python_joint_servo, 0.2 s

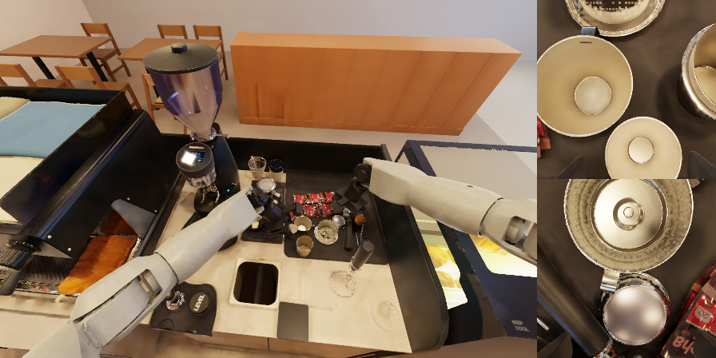R joints -63 -41 89 68 5 12 68, 627 -223 93, -13 18 -97, 79 61 1, 65. L joints 37 27 -59 -73 1 18 59, 578 -15 74, -5 -61 -79, -100 7 0, 55. Torso joints -41. Base. Camera 157 62 822, 67 0 -75, 0 -100 0
right.servo_j([-1.092, -0.709, 1.556, 1.180, 0.087, 0.217, 1.183])
right.gripper.move(0.065)
left.servo_j([0.642, 0.467, -1.030, -1.276, 0.024, 0.311, 1.022])
left.gripper.move(0.055)
torso.move(-0.041)
base.move(0.000, 0.000, 0.000)

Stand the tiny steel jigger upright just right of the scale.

right.gripper.move(0.066)
left.servo_j([0.641, 0.454, -1.033, -1.260, 0.021, 0.303, 1.016])
left.gripper.move(0.056)
